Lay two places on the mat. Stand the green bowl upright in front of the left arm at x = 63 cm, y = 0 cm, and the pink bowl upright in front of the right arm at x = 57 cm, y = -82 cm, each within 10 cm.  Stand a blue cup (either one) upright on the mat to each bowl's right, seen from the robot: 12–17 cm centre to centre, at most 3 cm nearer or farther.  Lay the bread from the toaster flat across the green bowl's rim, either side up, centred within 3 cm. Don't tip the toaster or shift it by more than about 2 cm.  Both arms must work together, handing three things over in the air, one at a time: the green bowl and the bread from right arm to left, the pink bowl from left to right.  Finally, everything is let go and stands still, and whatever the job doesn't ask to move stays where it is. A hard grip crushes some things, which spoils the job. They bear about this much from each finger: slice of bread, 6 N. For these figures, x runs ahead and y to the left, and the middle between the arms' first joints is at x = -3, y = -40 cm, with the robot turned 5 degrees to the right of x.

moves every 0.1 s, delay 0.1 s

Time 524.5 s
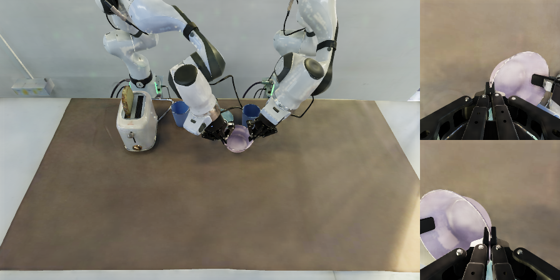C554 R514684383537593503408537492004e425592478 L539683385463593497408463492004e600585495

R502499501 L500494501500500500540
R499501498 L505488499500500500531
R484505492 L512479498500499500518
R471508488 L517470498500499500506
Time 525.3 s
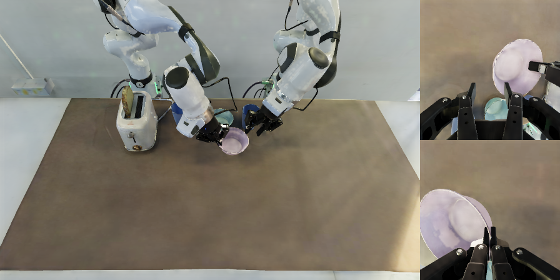C554 R505685379538592503408538495003e422592478 L540673388462592497408462494048e601584501

R444509492 L527493529501498493500
R445508494 L526501534501498492500
R445508494 L524505536501498492500
R445509494 L523506537501498492500
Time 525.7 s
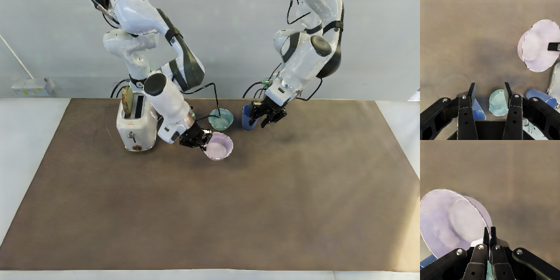C554 R493687376538593502408538495003e419591478 L543672395466594498406466494048e603582507

R445509494 L523505537500498492500
R446509494 L523504537500497492500
R446509494 L523504538500497492500
R447509494 L522503538500497492500
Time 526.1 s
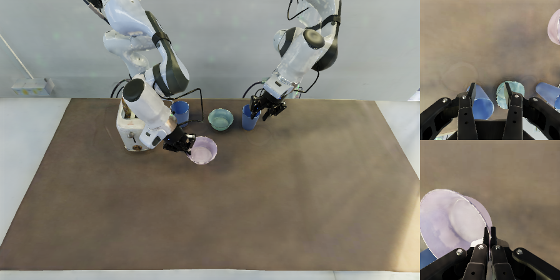C554 R478689372538593502408538495003e416590478 L546675405472596499404472494048e604582516

R447509494 L522503537500498492500
R447509494 L521503537500498493500
R447509494 L521503535500498493500
R447509494 L520502534499498493500
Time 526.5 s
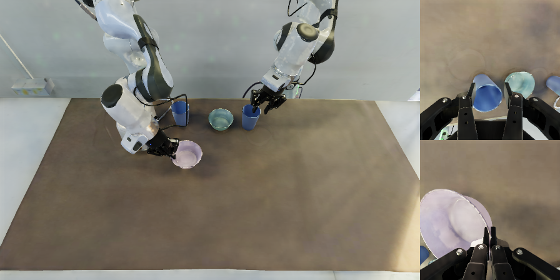C554 R462691369537593502407537495003e412590478 L550677417478598500403478494048e606583526

R448509494 L518501531499498493500
R449510493 L517500528499498494500
R449511492 L515500524499497495500
R449512491 L515501521499497495500
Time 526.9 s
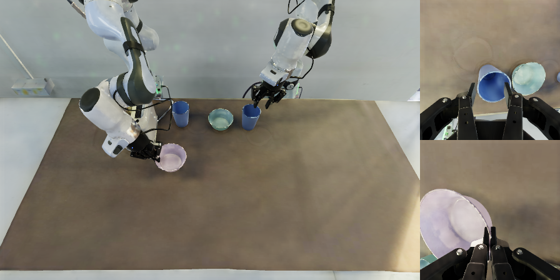C554 R447692366537593502407537495003e409590477 L552679425483598500402483494048e607584533

R450513490 L513502518499498495500
R450515488 L512502516499498495500
R450515487501497499497 L511502513499498496500
R450515485501497499497 L510502510499498497500
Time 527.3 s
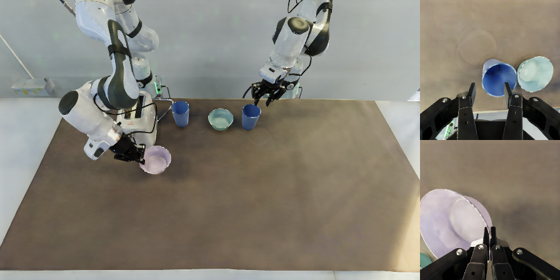C554 R433694364537593502407537495003e406590476 L554681430486599500401486493048e607585537

R450515483501497499497 L509502508499498497500
R450514483500497499497 L508502506499498498500
R451514483500497499497 L507502504
R451514483501496499497 L506502502
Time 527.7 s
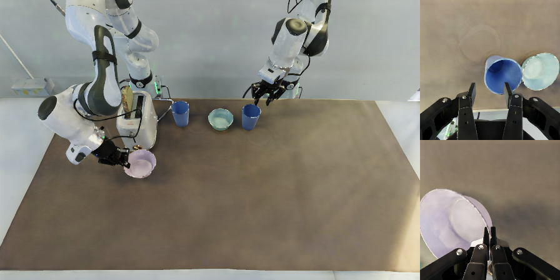C554 R419697361537593501407537495003e403592473 L555684432487599501401487493048e608585538

R456516485501496499497 L505502500498498499500
R460518485501496500497 L504501499497498499500
R468523488501497500497 L504502498497498499500
R475526490501497500497 L503502498497498499500
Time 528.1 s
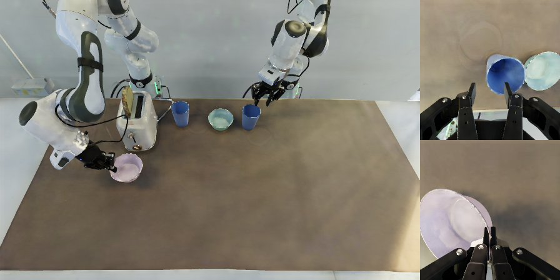C554 R409699358537593501407537495003e400594469 L555685433487599501401487493048e608585538

R482527493501496500497 L503502498
R486526494500496500497 L502502498
R488524494500497500497 L502501497
R489522493 L502499497
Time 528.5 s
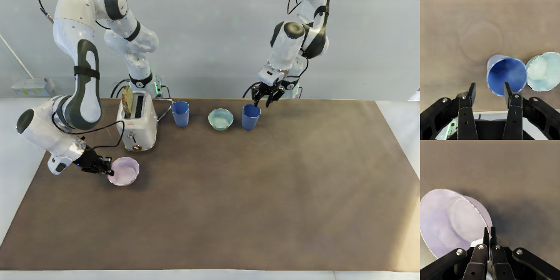C554 R406705358537593503407538495003e399597466 L555687433488599500401488493048e608585538

R490519493 L502498497
R491518493499497500497 L502497497
R491518494499497500497 L502496497
R491518494499497500497 L502496496
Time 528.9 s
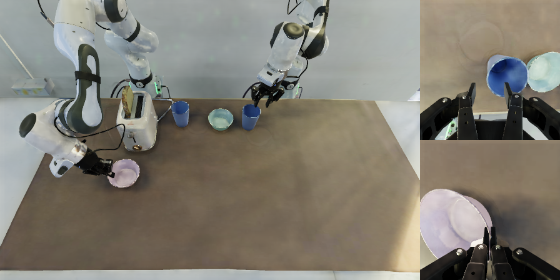C554 R406708358537593503407537495003e398598464 L555688433488599500401488493048e608585538

R492518494499497500497 L502497497
R492518494499497500497 L503497498
R492516494 L503497499
R493513494 L503498500
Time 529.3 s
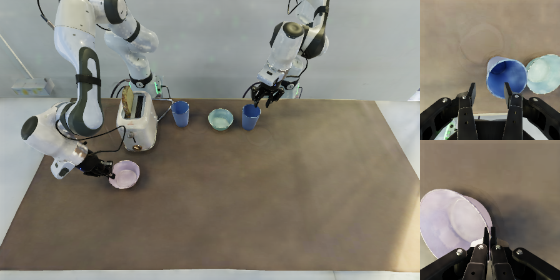C554 R405711357537593504407537495003e398599464 L555687433488599499401488492048e608585538

R493511494 L502498500
R493509494
R493509494498498499497
R493509494498498499497
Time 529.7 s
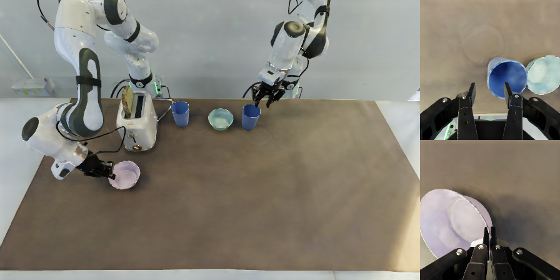C554 R405711357537593504407537495003e398599463 L556687432488599498401488491048e608585538

R493509495
R494507497
R497503498
hold
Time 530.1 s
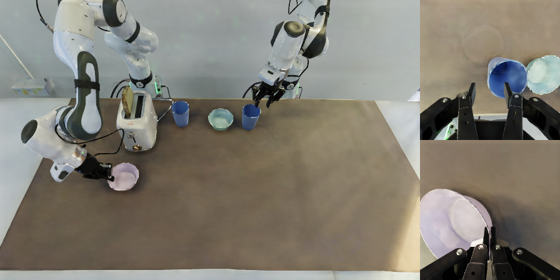C554 R403714356538593503408538493003e397600462 L556687432488599498401488491048e608585539

R501498500
R501497501
R501498502
R501499502
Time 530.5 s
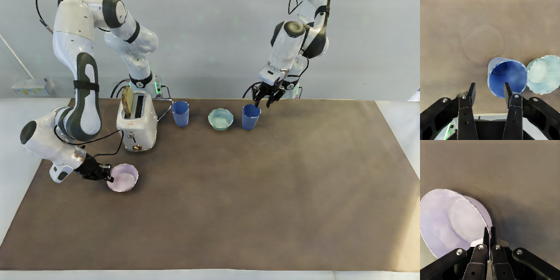C554 R403714355538593503408538493003e397601461 L556687432488599498401488491048e608585539

R501499502
R501499502
R501499502
R501499502
R501499502
R501498502501500500540 L499506501
R501498502501500500540 L498513500
R498490502501500500540 L497517500
R494482502501500500531 L496520498
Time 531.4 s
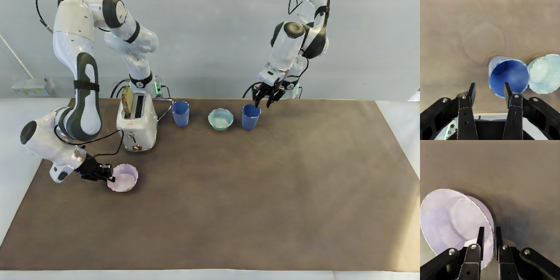C554 R403713356538593503408538492023e397601461 L556688433488599499401488491048e608585539

R490469502500500500518 L494520496
R488459502500500501506 L493520495
R499458506501499501500 L492518494
R510460511501498501500 L492517493
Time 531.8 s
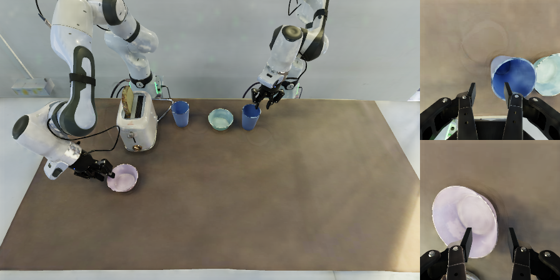C554 R402704355539592502408539491048e398598464 L557692434489599498401489492048e608585538

R524471515501497502500 L491516493
R533480518502497502500 L491516493
R539488521502498503500 L491516494
R540491523502498503500 L491515494
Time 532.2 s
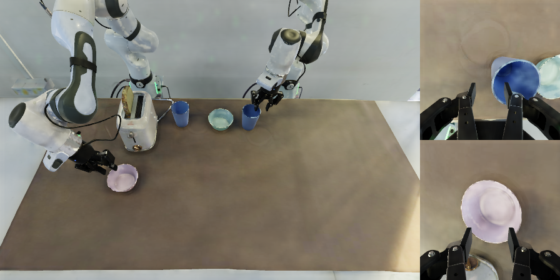C554 R412695358540592504409540487049e400595469 L557695434490599498401489492048e608585537

R538492524502498503500 L491515494
R536490523501498504500 L491515494
R535490523501498504500 L491513494
R535490522500498504500 L491510495
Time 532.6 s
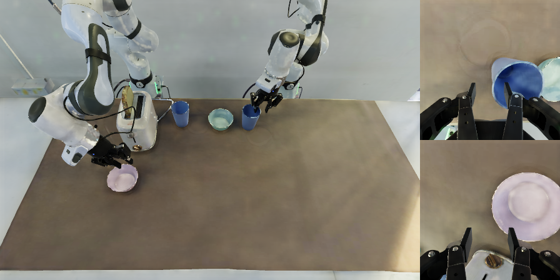C554 R424692363540591506410541484049e403592473 L556697434490599498401490492048e607584535

R535491523500498504500 L491508495
R535492523500499504500 L491507495
R534494524500499504500 L491507494
R534495524499499504500 L491507494
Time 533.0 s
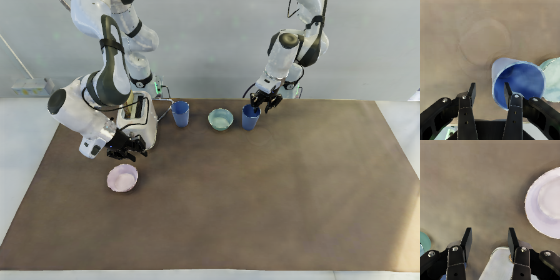C554 R439688369540591509411541480049e406589478 L556698434490599498401490492048e607584534

R533496526499499504500 L492506495
R533497527499498504500 L493505497
R532498529499498504500 L495502498
R531499529499499504500 L496498498
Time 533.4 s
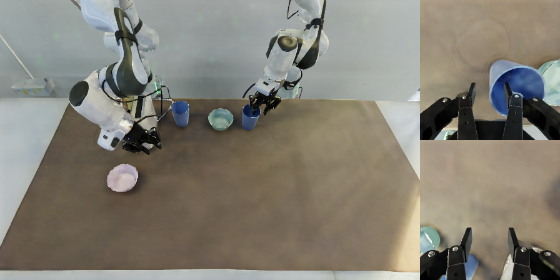C554 R451686376539591511412540476049e409587483 L555700433489599498401489492048e606584532

R530501530499499503500 L498496498
R530502532499499503500 L499496499
R529503533499499503500 L500497500
R529504534499499502500 L501499501
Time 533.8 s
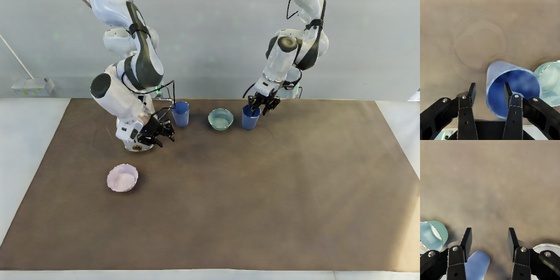C554 R462686385537592513412539472049e411585488 L554699432488599498401488491048e606583531

R529505535498499502500 L502499502
R528506536498499502500 L502500502
R526507537 L502500502
R525508538499500501500 L502500502
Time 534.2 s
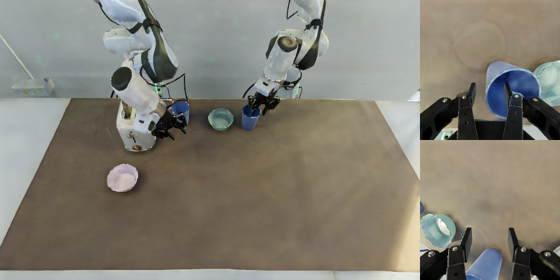C554 R472687395536592514413539468049e413584493 L554699432488599498401488491048e606583531

R524508539499500501500 L502499502
R523509539498499501500 L502499501
R523509539
R524510539498500502500
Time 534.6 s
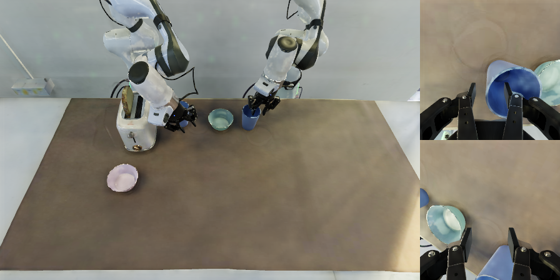C554 R481690406536592516415539465049e414583498 L554700432488599499401488491048e606583531

R523509538498500502500
R522509537498499501500
R519508532
R516507528498500501500
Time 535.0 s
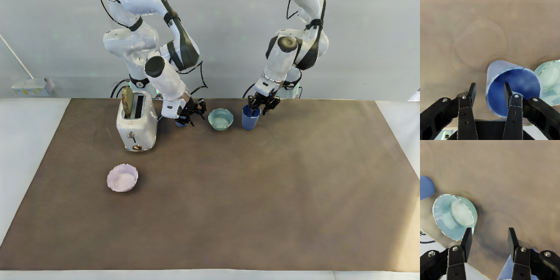C554 R488693416535592517416539462049e415582502 L554700432488599499401488491048e606583531

R513507523
R511507519
R509508515498501501500
R507509512
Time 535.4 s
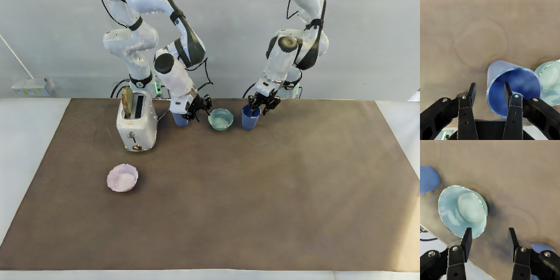C554 R494696424535592517417539460049e415582504 L554699432488599499401488492048e606583531

R505509509
R505509506
R504509504499503501500
R504509503
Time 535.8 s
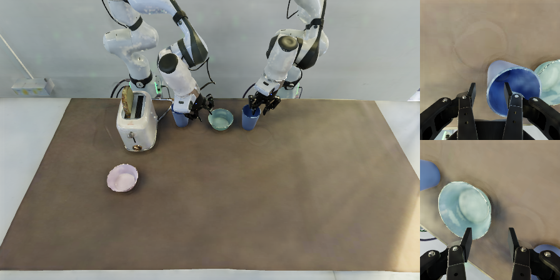C554 R495698426534592517417538460049e416582505 L554699432488599499401488492048e606583532

R505509502
R505510501
R506512500
R506513500
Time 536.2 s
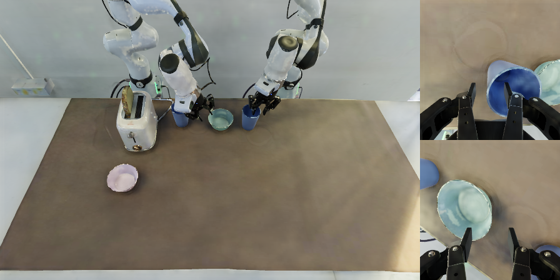C554 R495699427534593517417538460049e416582505 L554699432488599499401488492048e606583532

R506512499
R505510498
R505507498
R504506498
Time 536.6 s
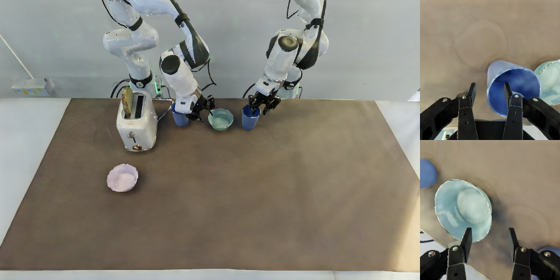C554 R496701428534593517417538460049e416582504 L554699432488599499401488492048e606583532

R504505498
R504505498
R502504499
R501502499
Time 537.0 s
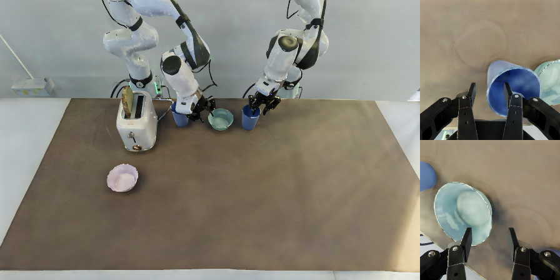C554 R497702427534593516416537461049e417582503 L554699432488599499401488492048e606583532

hold
hold
hold
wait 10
L500500500500500500460
